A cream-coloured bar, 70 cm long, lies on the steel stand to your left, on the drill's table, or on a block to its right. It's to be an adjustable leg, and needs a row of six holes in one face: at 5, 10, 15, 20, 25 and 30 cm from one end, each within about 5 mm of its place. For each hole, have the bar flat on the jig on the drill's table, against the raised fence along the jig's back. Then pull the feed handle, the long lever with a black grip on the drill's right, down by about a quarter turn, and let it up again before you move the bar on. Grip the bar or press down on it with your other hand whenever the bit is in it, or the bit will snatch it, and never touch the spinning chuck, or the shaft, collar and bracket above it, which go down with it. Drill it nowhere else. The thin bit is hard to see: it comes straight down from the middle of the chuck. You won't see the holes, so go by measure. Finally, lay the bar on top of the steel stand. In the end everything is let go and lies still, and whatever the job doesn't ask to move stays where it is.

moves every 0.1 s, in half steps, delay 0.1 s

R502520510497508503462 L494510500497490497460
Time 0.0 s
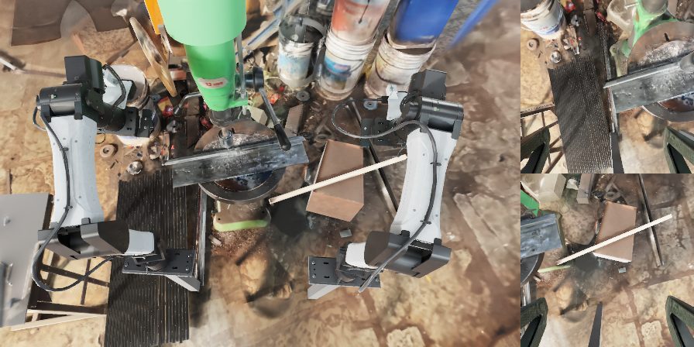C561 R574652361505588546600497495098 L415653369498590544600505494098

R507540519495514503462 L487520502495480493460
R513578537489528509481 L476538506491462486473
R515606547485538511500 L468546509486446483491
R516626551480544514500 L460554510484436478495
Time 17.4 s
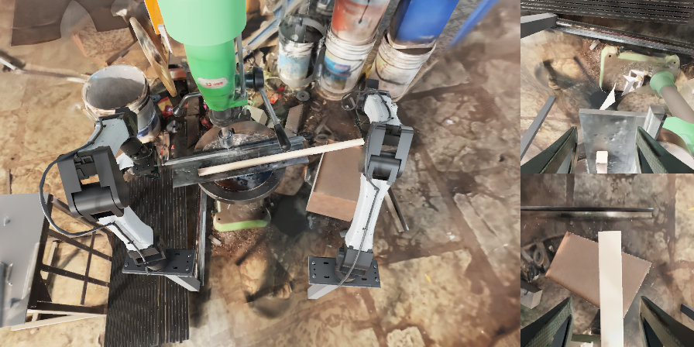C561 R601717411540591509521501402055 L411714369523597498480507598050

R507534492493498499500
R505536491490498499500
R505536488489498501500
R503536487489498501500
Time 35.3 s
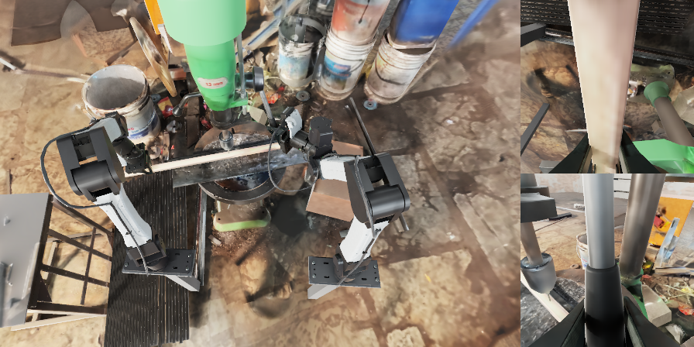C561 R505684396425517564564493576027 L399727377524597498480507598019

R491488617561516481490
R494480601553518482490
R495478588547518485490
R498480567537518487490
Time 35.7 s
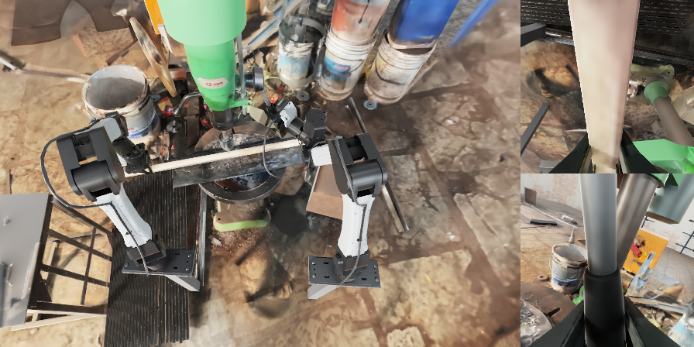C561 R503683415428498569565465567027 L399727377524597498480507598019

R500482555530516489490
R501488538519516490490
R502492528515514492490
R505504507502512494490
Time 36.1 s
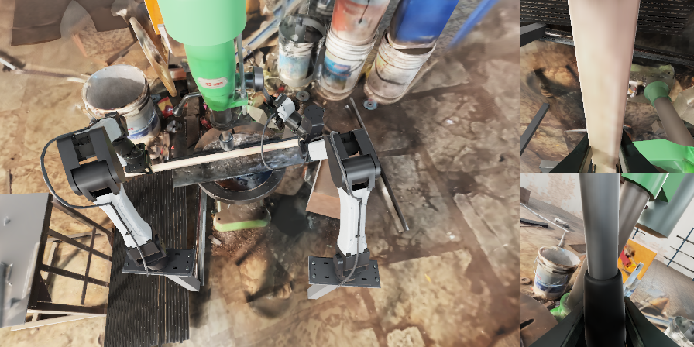C561 R502681420429492570565457562027 L399727377524597498480507598019

R506512490492510493490
R509522453474508496490
R513532418456504499490
R515528391443502501490
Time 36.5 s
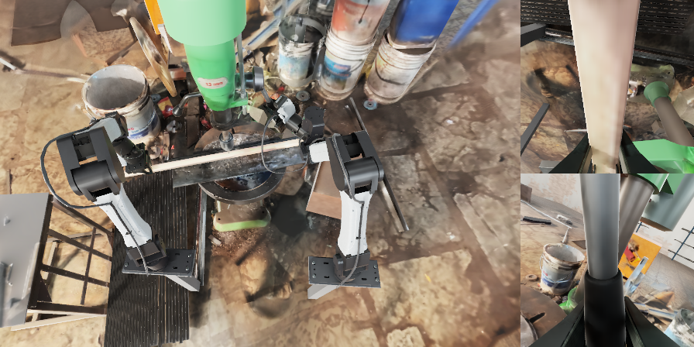C561 R503683416428499570565463566027 L399727377524597498480507598019

R515518376437502506490
R516500368434502509490
R517486367433504510490
R516464371431506512490
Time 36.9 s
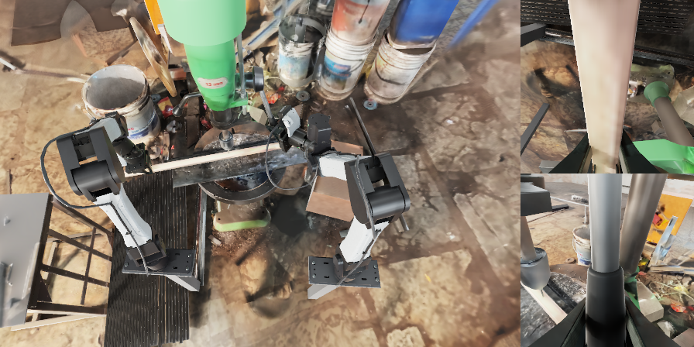C561 R505684395427524564564492576027 L399727377524597498480507598019

R515450376433508513490
R513434390436512513490
R512426404436514510490
R510420424438514510490
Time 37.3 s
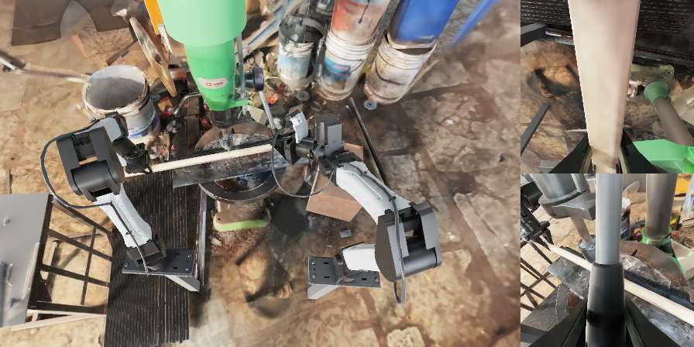C561 R507674374426544551565526572027 L399727377524597498480507598019

R508416436440516509490
R506422450447516507490
R504426461454516505490
R503444476465514504490
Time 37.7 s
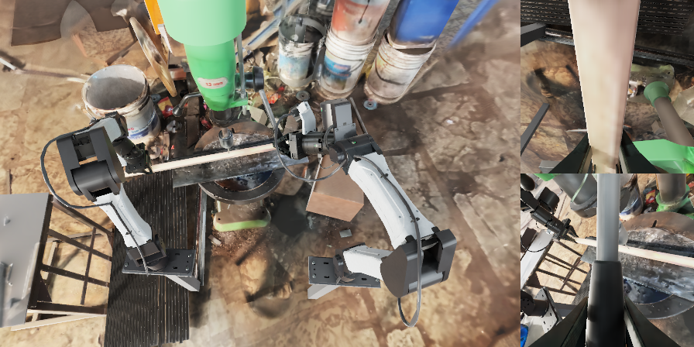C561 R508659363426556538567550555027 L399727377524597498480507598019

R502460486472510502490
R501480493483506498490
R500492497489504498490
R500502500494504498490 L489500498
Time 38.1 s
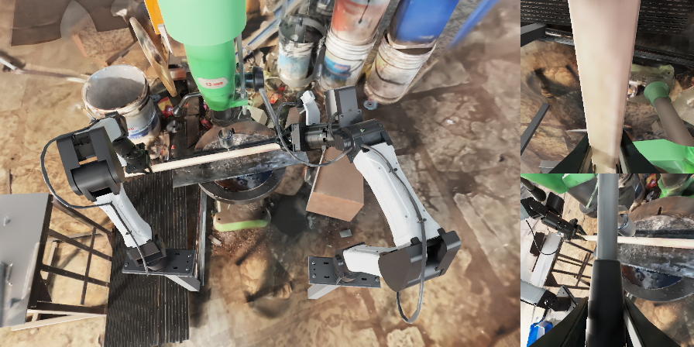C561 R509652360427560534568558545027 L399727377524597498480507598019

R500504500496504499490 L476500495
R500504500 L458500490
R500506500 L444500488
R500504500 L447500491
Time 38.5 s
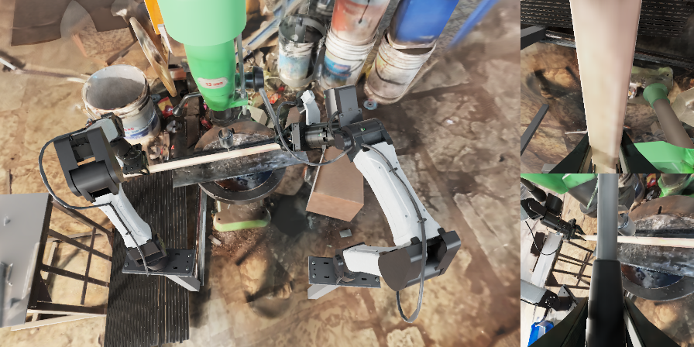C561 R509652360427560533568558545027 L395727375524597499479507598019

R500504500 L457502495
R500504500 L473506495
R500504500 L481510497498504496490
R500506500 L490514499497504495490
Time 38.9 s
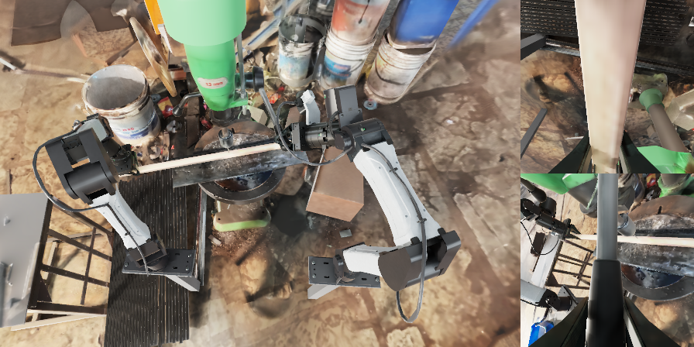C561 R509651360427560533568558545027 L388725374522598500478505597019

R499506502 L493514499497504495490
R499506502 L497516500497504495490
R500506500 L500518500497504495490
R500506500 L502518501497504495490
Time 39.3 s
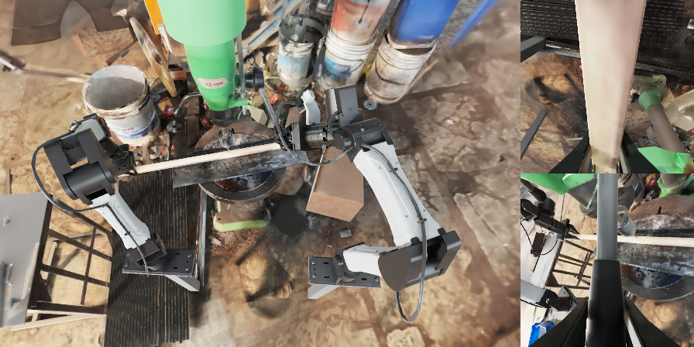C561 R509651360427560534568558544027 L386725374522598500478505597019

R499506502 L502518501497504495490
R499506502 L502518501497504495490
R499506502 L502516501497504495490
R499506502 L502512501498504496490
R499506502 L502506501
R499506502
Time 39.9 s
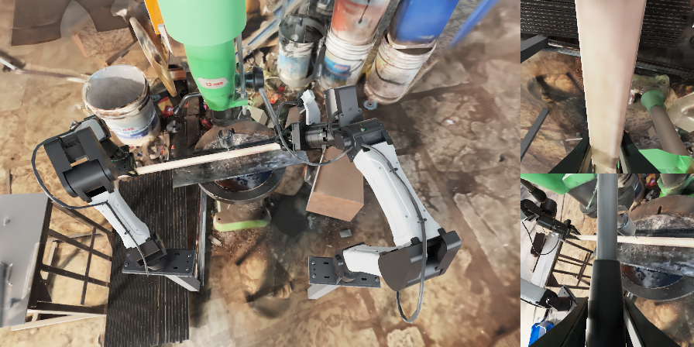C561 R509651360427560534568558544027 L386727374523597498478507597019

R500506500
R500506500
R499506502
R499506502 L504500501
R500506500 L504500501
R499506502
R499506502
R500506500
R499506502
R500512503500500497490
R499520504504500498490
R498538511513498498490
R498554517521496497490
R497576531532494493490
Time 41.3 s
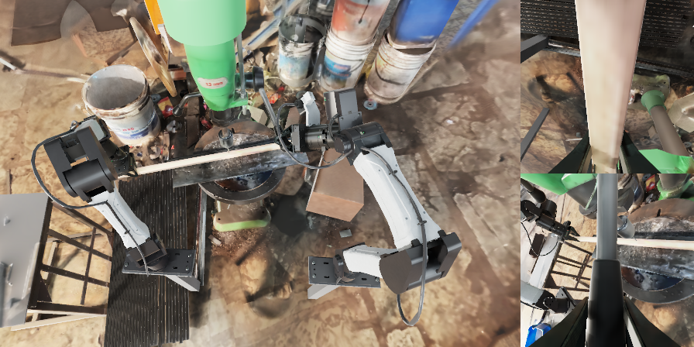C561 R509653360427558536568557547027 L386727374524597498478507597019

R495592543542490491490
R493602557547490488490
R493598566554488486490
R493592581558490484490
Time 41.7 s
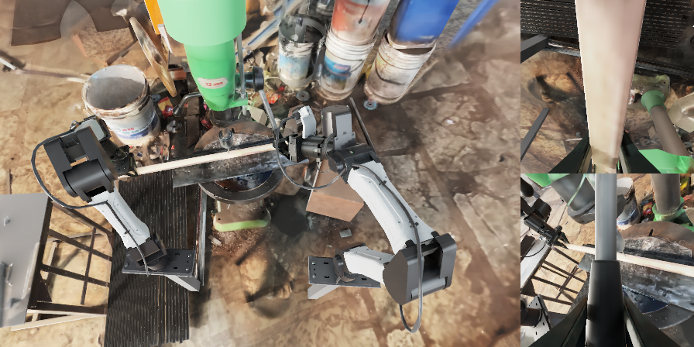C561 R508665366426549547567544560027 L386727374524597498478507597019

R492586591561492484490
R493572597564494484490
R493560600565496483490
R493544605565498483490
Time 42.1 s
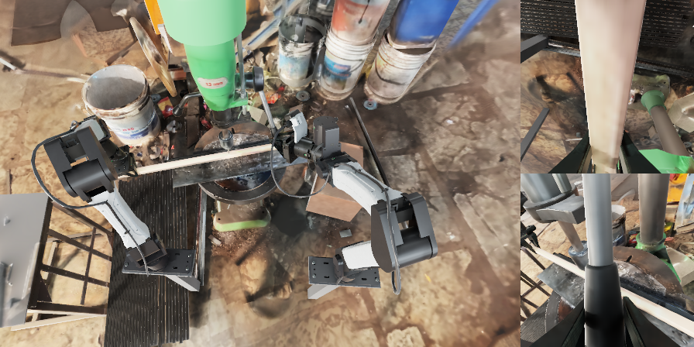C561 R506680382427535558566518573027 L386727374524597498478507597019

R494534608565500480490
R494520614567502478490
R493510621568504477490
R493496618567508478490
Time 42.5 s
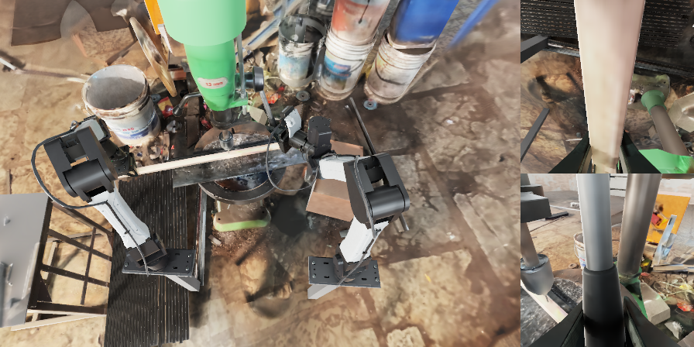C561 R504685400427516567566490574027 L386727374524597498479507597019

R494486611565510480490
R495480594557512480490
R497478582550512482490
R500480561540512484490
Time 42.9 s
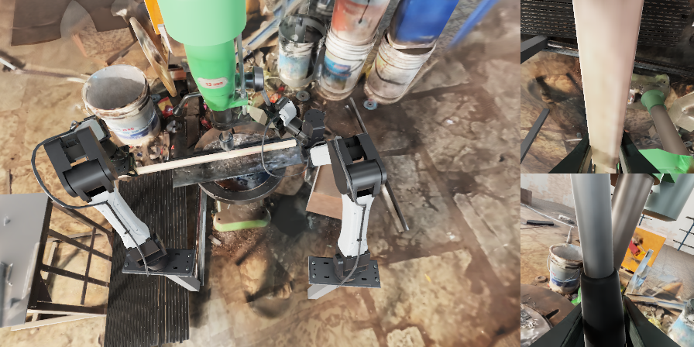C561 R502683416429499571567467566027 L386727374523597499479507598019

R501484548533510486490
R504490530525510487490
R503494521519510487490
R507506498506506490490
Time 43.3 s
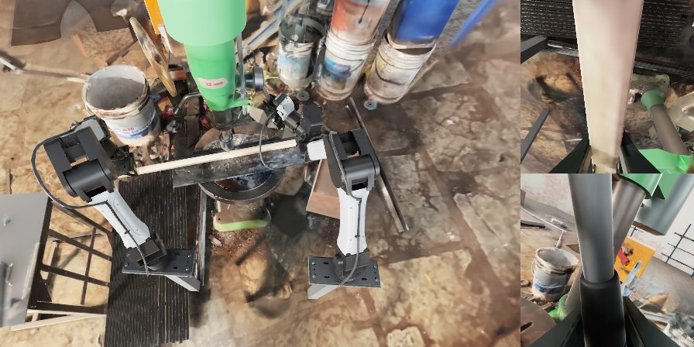C561 R502681421430492571568459561027 L386727374523597499479506598019

R509514481496504489490
R510524445478502492490
R514534411460498494490
R516528384449496498490
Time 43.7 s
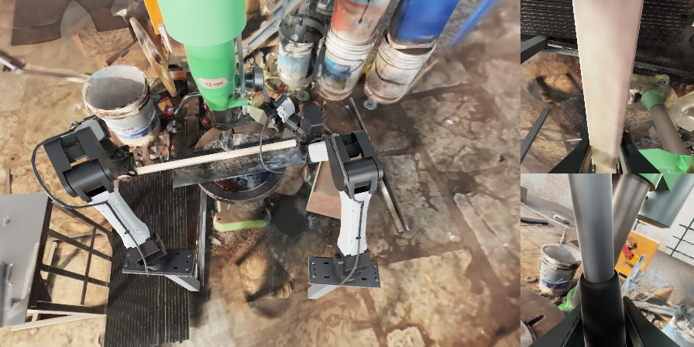C561 R502683417430500572567465565027 L386727374523597499479506598019

R519520368442496503490
R520500361439496506490
R518484360438496510490
R517464367438500510490
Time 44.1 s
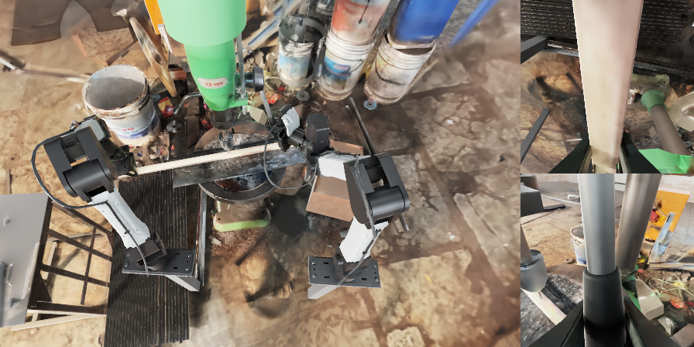C561 R504685396429525565566494575027 L386727374523597499479506598019

R516448371439502513490
R516432384440504514490
R513424400441506513490
R510418418444508510490
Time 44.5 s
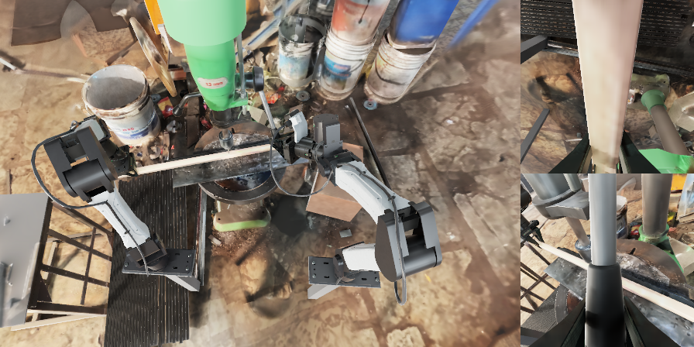C561 R507674374428545552567527569027 L386727374523597499479506598019

R509414431447508509490
R508418448454510508490
R506424460459510507490
R504440474468508507490
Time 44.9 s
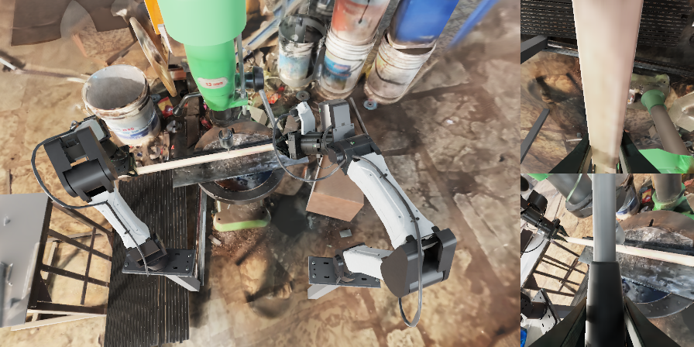C561 R508660363428557540569550553027 L386727374523597499479506598019

R502456483475504505490
R501478493485502503490
R501492496493500502490
L490500496
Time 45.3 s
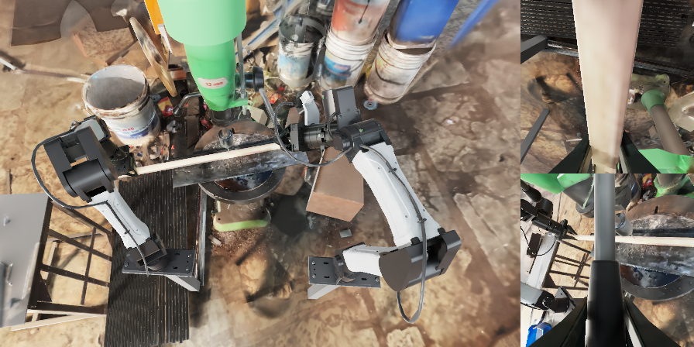C561 R509652360429561535570557543027 L386727374523597499479506598019

L477500493
L458500490
L440500487
L437498490
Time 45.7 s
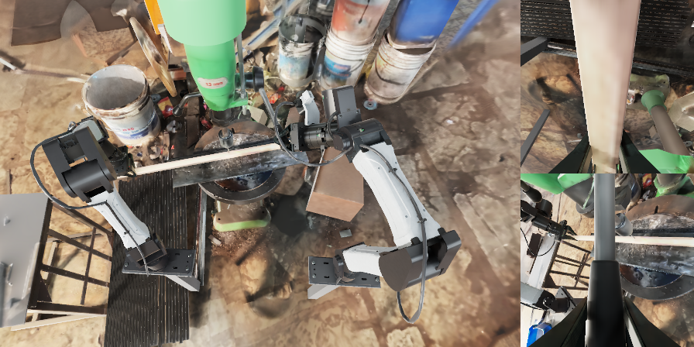C561 R509652360429561535570557543027 L384727373523597499480506598019

L442498497
L456496502
L465498501
L472498502
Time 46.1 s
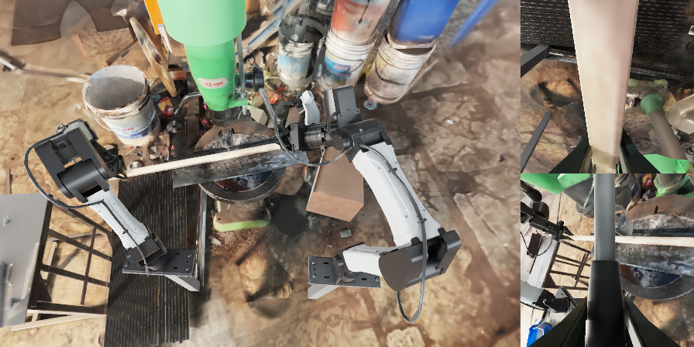C561 R509652360429561535570557543027 L377727372523597499480506598019

L475498502
R497502497 L479498503
R497502497 L480498504
L483498504
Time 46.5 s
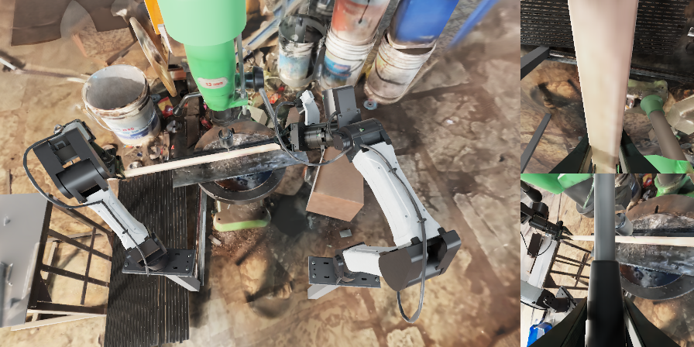C561 R509652360429561534570557543027 L376727371523597499480506598019

L483498504
L483498504
L486498504
L492498503
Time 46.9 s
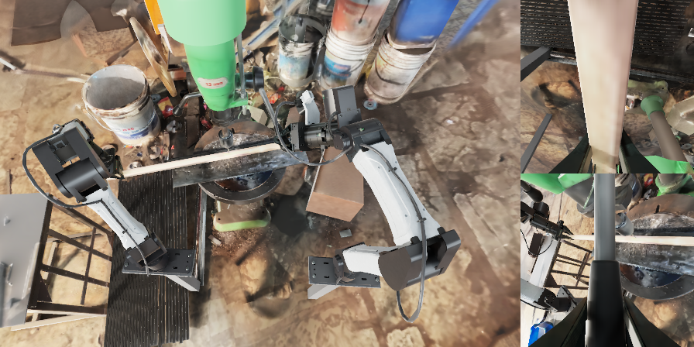C561 R509652360428561534569558543027 L374727371523597498480506598019

L496498505
hold
hold
hold
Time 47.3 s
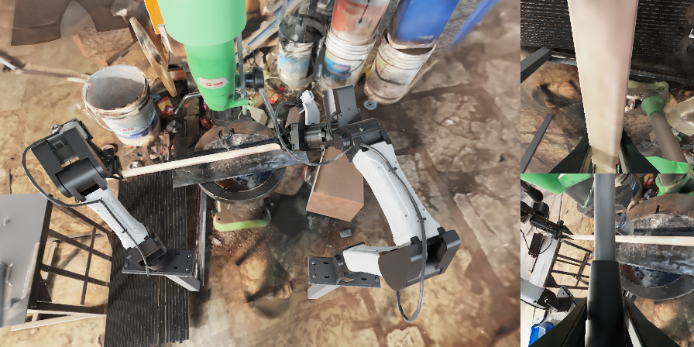C561 R509652360428561534569558543027 L374727371523597498480507598019

R499508502503498500490
R499514504506498500490
R499532510517496499490
R500548516525494498490
R498566527535494496490
R496578539542492494490
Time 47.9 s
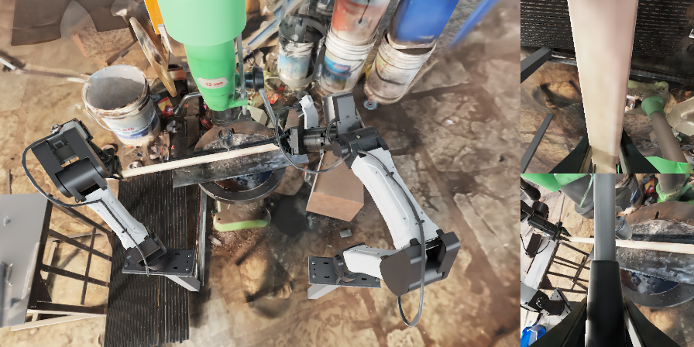C561 R508657362427557538568554549027 L374727371523597498480507598019

R497584553548492491490
R496586560553492488490
R495582575557494486490
R495580588561496484490
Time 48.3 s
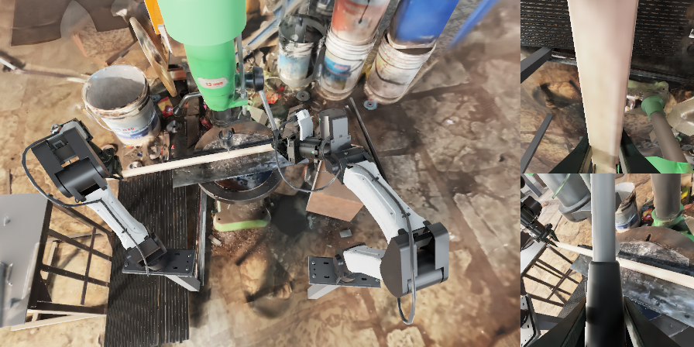C561 R507670370425546548565539565027 L374727371523597498480507598019

R494570598565500483490
R493560605567502481490
R494544611565506480490
R494534617565508480490
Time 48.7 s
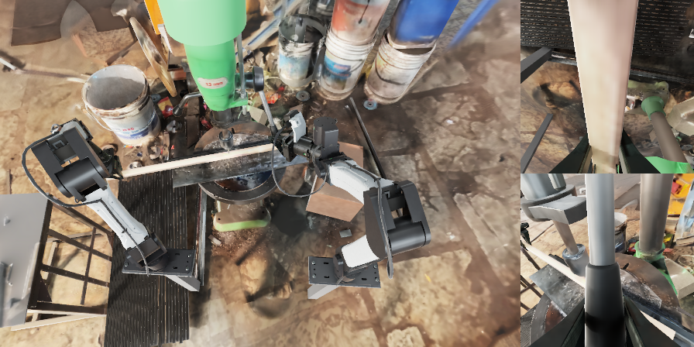C561 R506681385424529558563511577027 L374727371523597498480507598019

R495518622568512480490
R494510629569514478490
R495494625565518480490
R496484621564520481490
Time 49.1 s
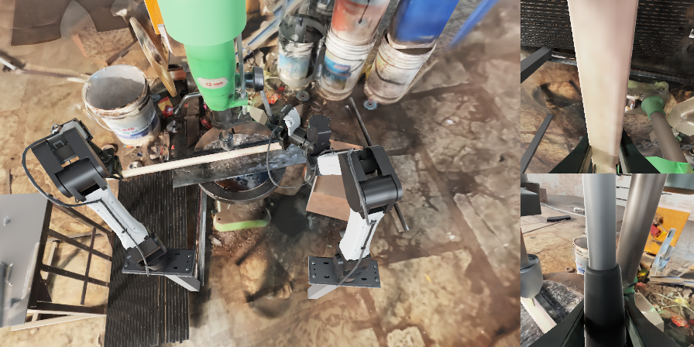C561 R504685403425511565563482575027 L374727371523597498480507598019

R497478604556520485490
R498472591549522487490
R501476569539522489490
R503478558532520491490
